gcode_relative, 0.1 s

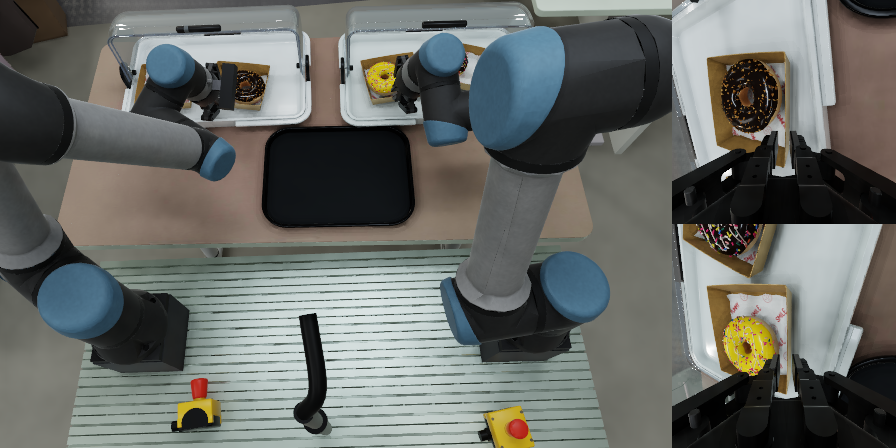R 526 -173 76, 45 16 -88, -87 -15 -47, 14. L 523 251 75, 46 -7 -88, -87 13 -47, 14. Camera -225 -24 975, 42 1 -91, -2 -100 -2

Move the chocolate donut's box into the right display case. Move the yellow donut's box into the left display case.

T1 G91 G1 X1.8 Y0.4 Z-4.5 A0.0 B0.0 C0.0 S14.1
T2 G91 G1 X1.7 Y-0.6 Z-4.4 A0.0 B0.0 C0.0 S13.6
